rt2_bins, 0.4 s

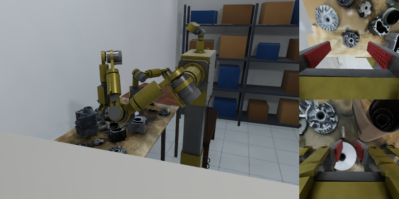R 551 -195 79, 22 -35 -91, -82 -57 2, 32. L 413 430 243, 0 -1 -100, 1 -100 1, 83. Camera -236 1391 773, 36 -87 -34, -93 -38 0

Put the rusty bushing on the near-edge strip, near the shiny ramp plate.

0 148 128 127 116 118 130 150 128 128 128 128 128 128 0
